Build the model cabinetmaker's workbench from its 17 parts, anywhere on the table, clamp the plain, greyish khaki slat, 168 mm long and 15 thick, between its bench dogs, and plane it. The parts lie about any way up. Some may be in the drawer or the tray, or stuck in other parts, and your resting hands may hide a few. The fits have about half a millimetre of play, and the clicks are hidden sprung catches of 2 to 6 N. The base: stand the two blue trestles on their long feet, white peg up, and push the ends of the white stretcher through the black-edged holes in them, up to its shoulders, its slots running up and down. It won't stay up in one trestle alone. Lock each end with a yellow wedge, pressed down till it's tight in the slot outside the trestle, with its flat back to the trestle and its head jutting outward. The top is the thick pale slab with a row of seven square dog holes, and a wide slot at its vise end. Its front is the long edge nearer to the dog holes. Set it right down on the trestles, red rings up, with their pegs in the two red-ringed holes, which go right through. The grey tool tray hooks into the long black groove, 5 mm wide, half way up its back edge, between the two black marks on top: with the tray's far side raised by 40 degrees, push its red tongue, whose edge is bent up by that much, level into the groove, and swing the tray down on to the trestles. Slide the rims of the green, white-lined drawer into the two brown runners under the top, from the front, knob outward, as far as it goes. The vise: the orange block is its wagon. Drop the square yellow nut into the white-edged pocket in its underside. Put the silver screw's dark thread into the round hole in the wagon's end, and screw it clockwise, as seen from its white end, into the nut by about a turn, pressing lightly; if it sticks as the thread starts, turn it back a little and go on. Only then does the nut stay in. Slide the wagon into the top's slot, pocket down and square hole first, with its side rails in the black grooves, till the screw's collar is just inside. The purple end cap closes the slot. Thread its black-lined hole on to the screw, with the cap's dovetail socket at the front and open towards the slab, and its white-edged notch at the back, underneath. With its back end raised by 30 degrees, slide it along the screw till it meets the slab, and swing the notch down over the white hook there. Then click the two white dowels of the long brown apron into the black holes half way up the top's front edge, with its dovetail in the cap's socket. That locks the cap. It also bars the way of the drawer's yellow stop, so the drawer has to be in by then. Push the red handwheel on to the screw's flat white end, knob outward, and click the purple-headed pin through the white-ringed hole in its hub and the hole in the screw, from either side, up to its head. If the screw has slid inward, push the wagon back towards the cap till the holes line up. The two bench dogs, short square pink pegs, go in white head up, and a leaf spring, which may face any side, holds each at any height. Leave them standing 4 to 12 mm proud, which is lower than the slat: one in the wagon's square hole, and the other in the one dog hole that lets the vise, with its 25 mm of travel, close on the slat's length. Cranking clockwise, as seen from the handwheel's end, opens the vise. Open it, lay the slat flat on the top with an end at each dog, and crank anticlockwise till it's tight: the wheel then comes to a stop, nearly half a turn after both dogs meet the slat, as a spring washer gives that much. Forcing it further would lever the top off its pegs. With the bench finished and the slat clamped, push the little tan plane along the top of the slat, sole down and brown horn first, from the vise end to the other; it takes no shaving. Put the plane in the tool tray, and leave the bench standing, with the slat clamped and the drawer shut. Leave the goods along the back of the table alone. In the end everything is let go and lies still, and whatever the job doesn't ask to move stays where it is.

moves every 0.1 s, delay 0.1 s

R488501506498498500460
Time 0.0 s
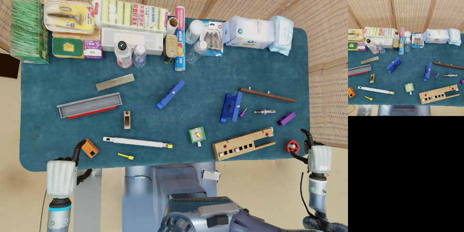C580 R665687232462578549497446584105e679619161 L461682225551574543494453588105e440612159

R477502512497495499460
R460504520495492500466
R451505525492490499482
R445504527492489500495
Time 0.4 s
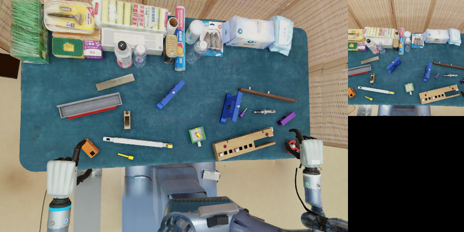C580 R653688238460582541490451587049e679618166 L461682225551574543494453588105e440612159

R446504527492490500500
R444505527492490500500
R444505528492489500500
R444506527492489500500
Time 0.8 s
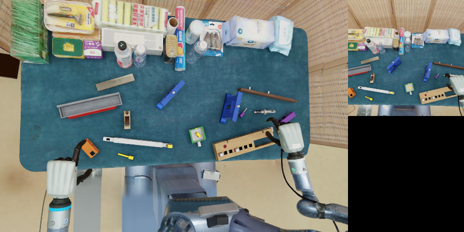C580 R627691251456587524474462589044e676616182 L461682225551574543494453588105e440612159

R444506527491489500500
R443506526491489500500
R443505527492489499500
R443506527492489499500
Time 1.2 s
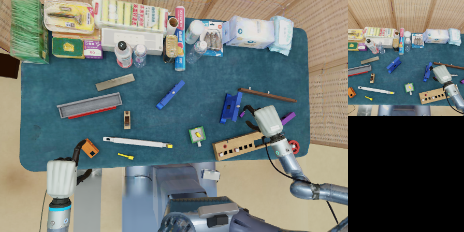C580 R604693262455589506459474587044e668614199 L461682225551574543494453588105e440612159

R444506527492490499500
R445506526492490499500
R444506526492489499500
R444506527491489499500
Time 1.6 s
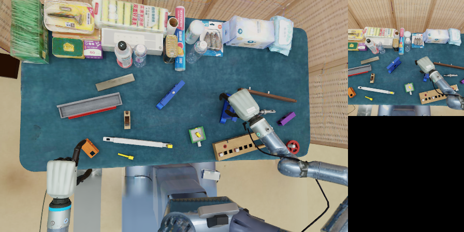C580 R582695273458590489446484582044e654612214 L461682225551574543494453588105e440612159

R444507527491489499500
R445507527492489499500
R445507526492489499500
R448507524493490499500
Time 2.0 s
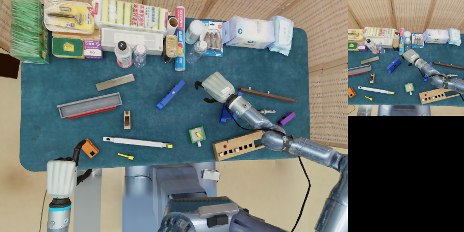C580 R559697284462588472433494574044e637614224 L461682225551574543494453588105e440612159

R451508522493490498500
R468514512495494499500
R483520501497498500500
R493515497
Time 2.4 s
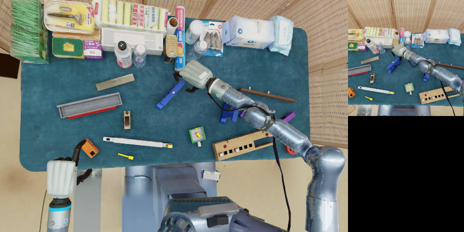C580 R545702290466587464427500568044e625623227 L461682225551574543494453588105e440612159

R497504498
hold
hold
hold
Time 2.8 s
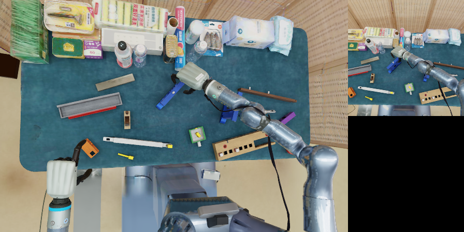C580 R544704289466586463427500568044e624626227 L461682225551574543494453588105e440612159

hold
R498506500
R495513498
R494518495
R495518494
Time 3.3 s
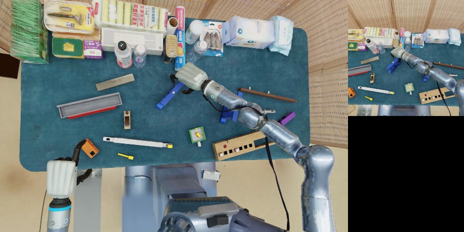C580 R543707289466587463427500568044e623629226 L461682225551574543494453588105e440612159

R497513496
R498509497
R499505499
R499503499
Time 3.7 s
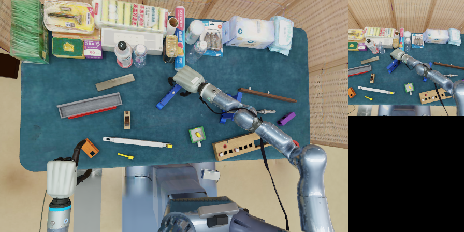C580 R542711288466586463427500568044e622633225 L461682225551574543494453588105e440612159

hold
hold
hold
R500501500500499500460
R500500500500499500460
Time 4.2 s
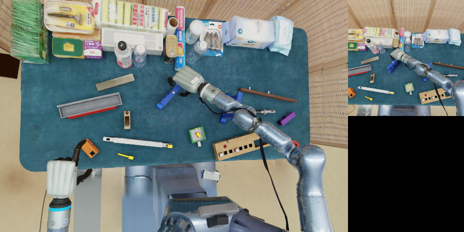C580 R542711288466587463427500568031e622633225 L461682225551574543494453588105e440612159

R500501499499500500487
R500501498500500499486
R500501498500500499486
R500501499500499500486
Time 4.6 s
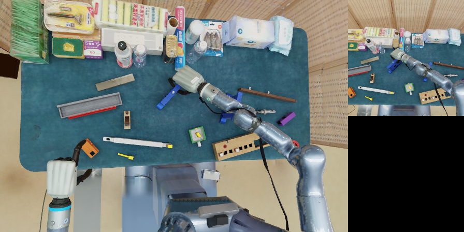C580 R542711288466587464427500569019e621633225 L461682225551574543494453588105e440612159

hold
hold
hold
hold
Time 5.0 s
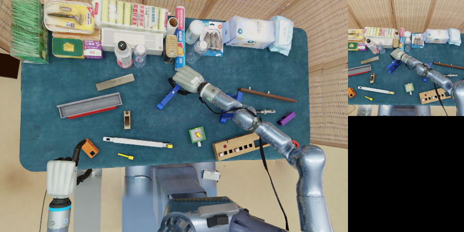C580 R542711288466586463427500568019e622633225 L461682225551574543494453588105e440612159

R500490499
R500479499
R503472491501493500490
R507470485502487500490
R510480466501478501490
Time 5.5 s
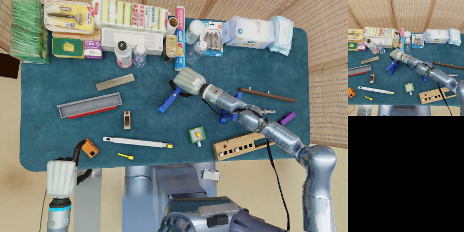C580 R543705283470587460422501562019e626628226 L461682225551574543494453588105e440612159

R511486453500472502490
R512490447498471502490
R510491444499469502490
R508494452499473502490
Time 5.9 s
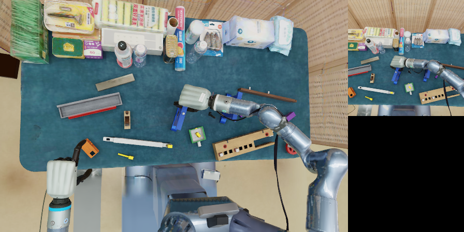C580 R548701264489587452403502525019e636633222 L461682225551574543494453588105e440612159

R507497460498478502490
R503507480499488502490
R500516494499497502490
R499511501
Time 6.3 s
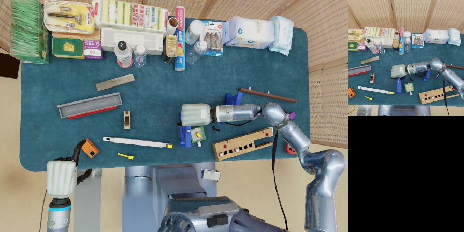C580 R552704251501586450400501499019e636637221 L461682225551574543494453588105e440612159

R498501501
R498497502
R498497502
R498497502
R498497502
R498497502
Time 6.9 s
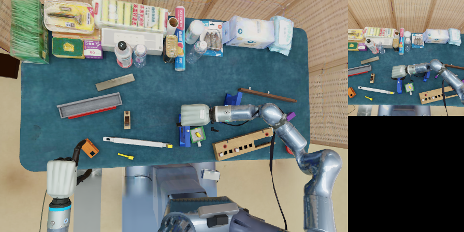C580 R551705251501586449400500499019e636638220 L461682225551574543494453588105e440612159

R499498501
hold
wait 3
R499509502500500502490
R498519503500501504490
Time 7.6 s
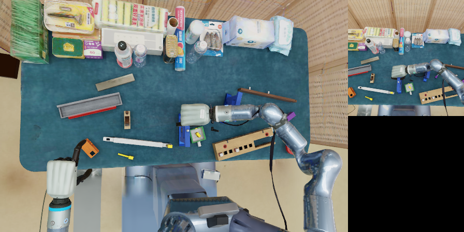C580 R551705252499587451400498499019e635640220 L461682225551574543494453588105e440612159

R499518499
R499510497
R499503498
hold
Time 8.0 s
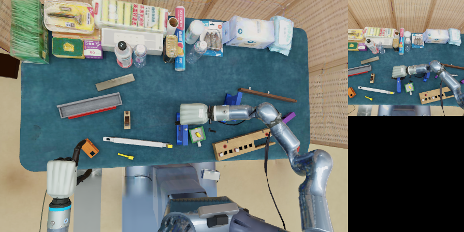C580 R551711252496586450400496501019e634643219 L461682225551574543494453588105e440612159

hold
hold
R499500499500499500528
R500500499500499500528
R500500500500500500516
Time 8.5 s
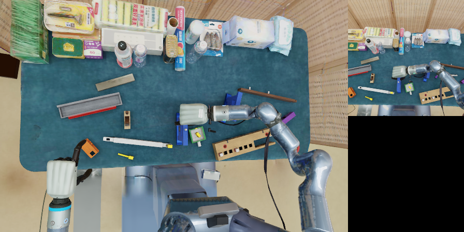C580 R550710251496586449400495500033e633643219 L461682225551574543494453588105e440612159

R501502500500500499505
R501502500
hold
hold
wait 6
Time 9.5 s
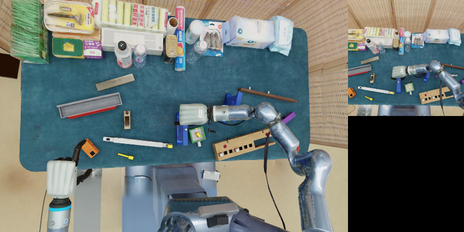C580 R550711251497586449400496500034e633643219 L461682225551574543494453588105e440612159

R501489504 L505508502497501502460
R501478507 L510516504494502504460
R504475511498506503500 L518528506490503506465
R506478512496512506500 L522536508487503509481
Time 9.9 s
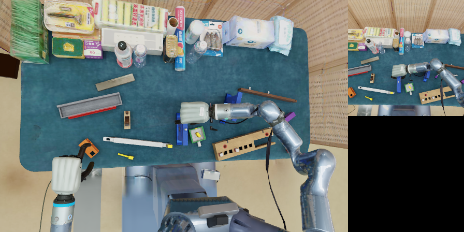C580 R550704253494585448400495503034e636641218 L464688227547581536499460592053e440612162

R511485514492521508500 L527541509485503509495
R512487514490526511500 L528543510484503509500
R513491515490527511500 L528543510484504509500
R513491514489528511500 L528543510484504509500
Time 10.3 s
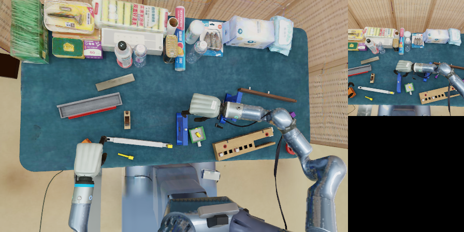C580 R555699259464574443409485539034e647644211 L475706231535593514509482598043e440615171

R513492513489528512500 L526540509486503508500
R513493513489528512500 L525536508487502506500
R512493512488528511500 L516529504492501503500
R511493511488527511500 L509522501497500500500
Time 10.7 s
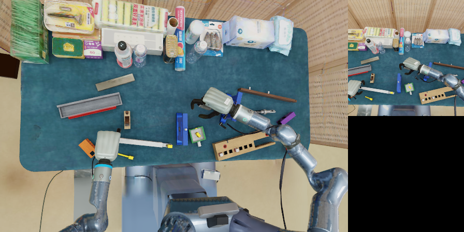C580 R560696264431555453436482574034e656648201 L484720235526597497514499599043e442622181

R513494513489528511500 L501513499
R514494513489528511500 L501504499
R513494512488527511500
R513494512488527511500
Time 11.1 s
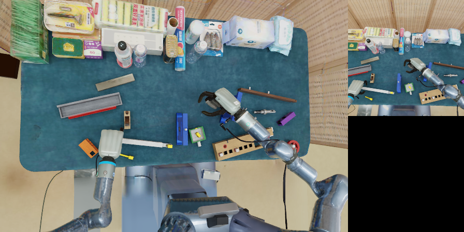C580 R565694270409536478473490596034e660650195 L485723235525597497514500599043e443626183

R511495510490524509500
R509496507491520508500
R503498503495510505500
R500500500498503501500
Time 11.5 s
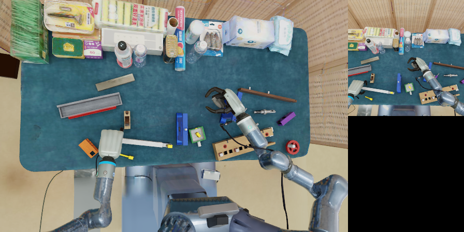C580 R568692273403525499499499600034e659651194 L485723235525597497514500599043e443626183

hold
hold
hold
hold
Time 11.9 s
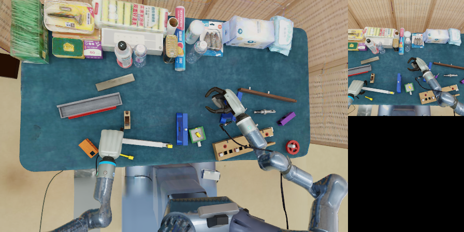C580 R568692273403525500500501600034e659652194 L485723235525597496514500599043e443627183

L501507499
L503514499
L504517499
L504517500
L503512499
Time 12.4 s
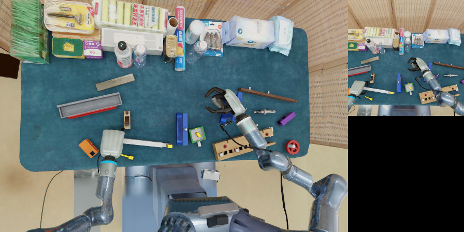C580 R568692273403525500500501600034e659652194 L485730235525597497514500599043e444631183

L503508499
L501503500
hold
hold
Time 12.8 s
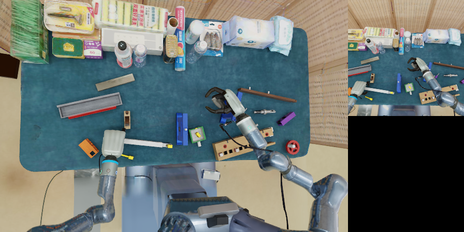C580 R568692273403525500500501600035e659652194 L486732234525597496514500599043e445634183

hold
L500500501500499499460
L500500500500499499460
L500500500500500500487
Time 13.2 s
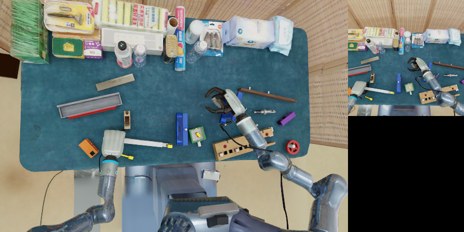C580 R568692273403525500500501600035e659652194 L486732234526597496513500599019e445634183

L501499501500500500486
L500499501500500500486
L500500501
hold
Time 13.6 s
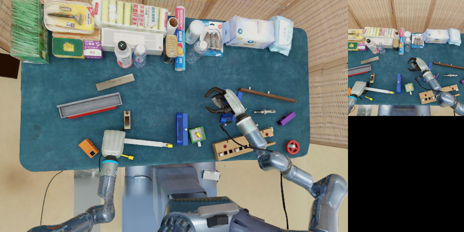C580 R568692273403525500500501600035e659651195 L486732234525597496513500599020e445632183

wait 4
R504490500501500500495 L500490500
R507481500501500500495 L500479500
R495493502 L493468511
R480510502 L486462521501498500490
R475518499 L479462533501497501490
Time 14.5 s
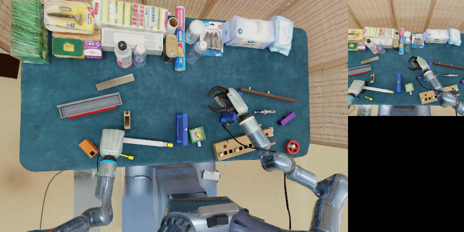C580 R566690273403525501501500600035e659650196 L484720238526597497512500599020e444622185

R479517499 L475466538500497501490
R490509500 L476467542500497501490
R496502500 L479468543500497501490
R499500501 L499474544500496500490
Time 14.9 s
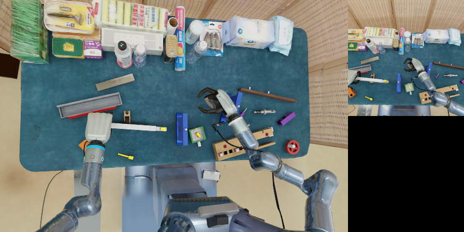C580 R561694273403525500500500600035e654655197 L475708253526597498508500600020e446607190

L516480545500496500490
L539493533499496499490
L549504523499496499490
L551515513499497498490
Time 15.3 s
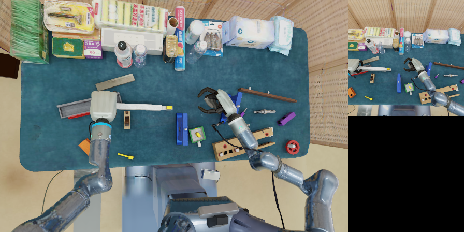C580 R561694273403525500500500600035e653655197 L488702270526597499503500600020e455604203

L543517512500497500490
L525520507
L512521503
L500514500
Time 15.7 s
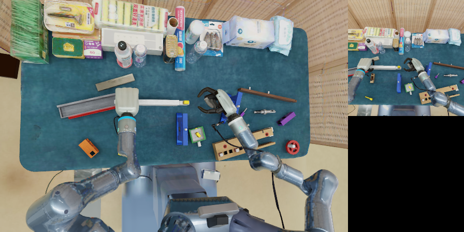C580 R561694273403525500500500600035e653655197 L500709273526596500500500600020e463612214

L499504500
hold
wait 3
R490515501499498501500
R480531502498497501500
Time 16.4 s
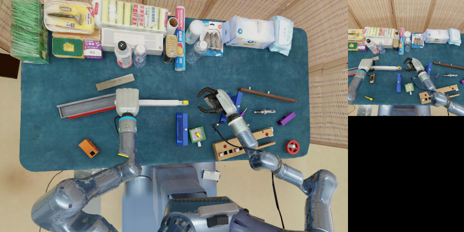C580 R560696274403524500500500600035e651657197 L500711273526597500500500600020e464614214

R478530499
R480521498
R485514499
R488512499
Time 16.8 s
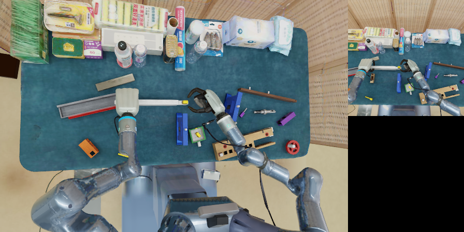C580 R552706274403524498498502600035e645662197 L500711273526597500500500600020e464614214

R494506500
R498501499e499498504
Re501496504
R502501500
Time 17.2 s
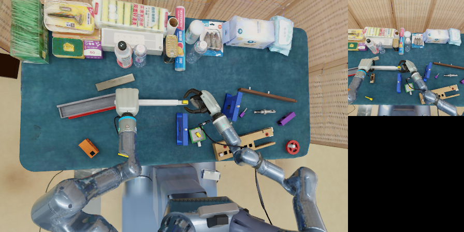C580 R550707273403524497498502600035e642663197 L500711273526597500500500600020e464614214

hold
hold
hold
R501501500501500500467
R500500500501500500467
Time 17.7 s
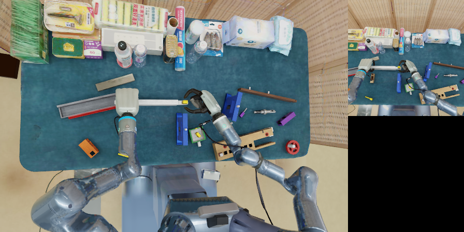C580 R551707274403524497498501600024e643663198 L500711273526597500500500600020e464614214

R499500500500500500492
R499500500500500500492
R500500500500500500492
hold
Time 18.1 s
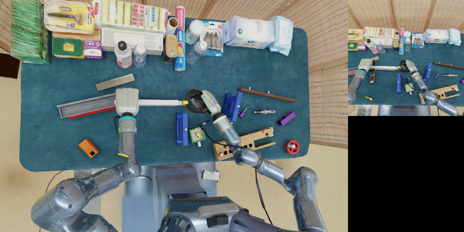C580 R551707274403524498498501600013e643663198 L500711273526597500500500600020e464614214

R499500500
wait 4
R500494500
R500488500
R500484500
R500484500
R501484501
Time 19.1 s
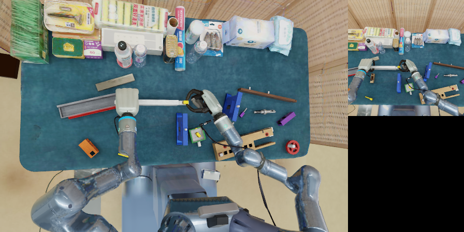C580 R551703273403525497498501600013e644661200 L500711273526597500500500600020e464614214

R501484502e506485512
R502484502e506485512
R503485502
R503485502
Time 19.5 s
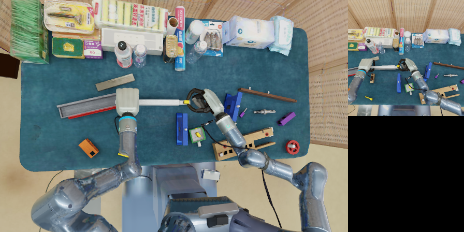C580 R550697273403524497497501600013e646656203 L500711273526596500500500600020e464614214

R504484503
R504489504 L498501500
R505495505 L497501500
R505498505 L496501500
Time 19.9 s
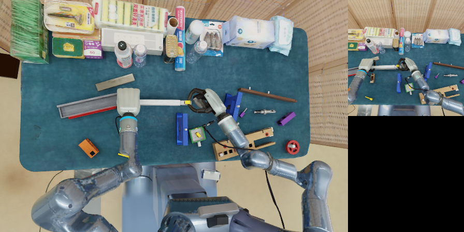C580 R549693272403524496496502600013e647654205 L501711273527596500501500600020e464615215

R505498505 L496501500
R505498505 L496501499
R505498505 L496501499
R505498505 L496501500
R505498504 L496501500
R508502505 L499506500
R510507505 L502510501
R516517506 L509518503
R519525506 L513524504
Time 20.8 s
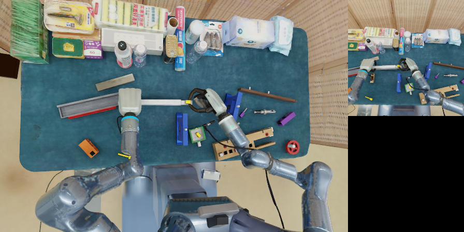C580 R552696273403524496497501600013e648655203 L504714275527596500501499600020e467619216

R520528505 L515528503
R520528504500500500492 L516527503
R517525503 L514523503
R514521503 L511519503500500500490
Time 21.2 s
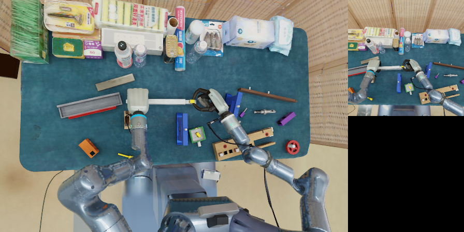C580 R559707275403523497497501600013e649660197 L511725276527596500501500600020e473629219

R510514502e500503495 L507513502
R507510501e501500498 L505509501
R505504501 L503505500
R503500501 L501503499
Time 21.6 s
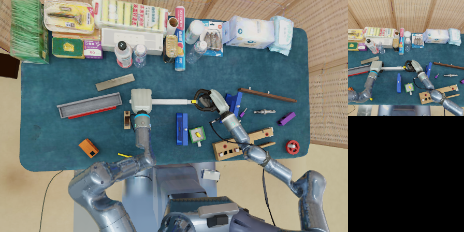C580 R562711275403523497497501600013e649661194 L513729276527596500501500600020e476633219

R501497500502499500492 L500503498499500499490
R501496500504499500492 L500504496
R501496501498500500492 L501505495498500499490
R500496503493502500492 L501506494
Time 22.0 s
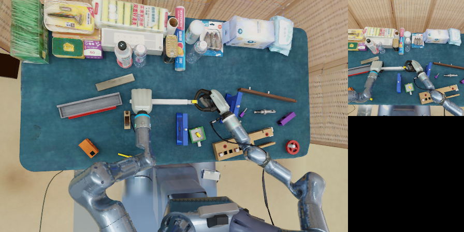C580 R562711275403524496496501600013e649662193 L513730276527596500501500600020e476634219

R500495502498501500492 L501506494
R501496499504499500492 L501505495
R500494499503500500492 L501505495
R499495500499500500492 L502503495
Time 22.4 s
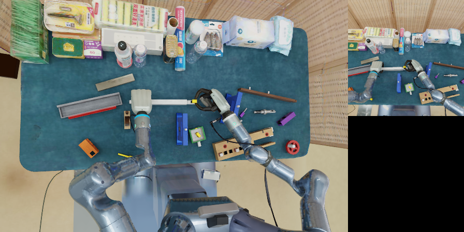C580 R562709275403524496496501600013e650659196 L513730276527596500501500600020e476634219

R499496501 L502503495
L502503496
R502500500 L502502497
R502500500 L501502497
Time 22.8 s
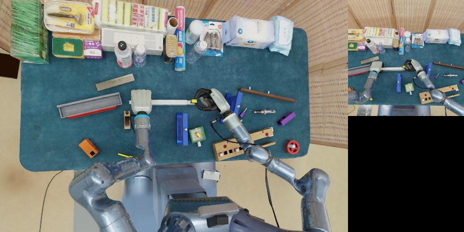C580 R561708275403523496496502600013e650658197 L513731276527596499501501600020e476634219

R502500501 L501502497
L501502498
L501502498
L501502498
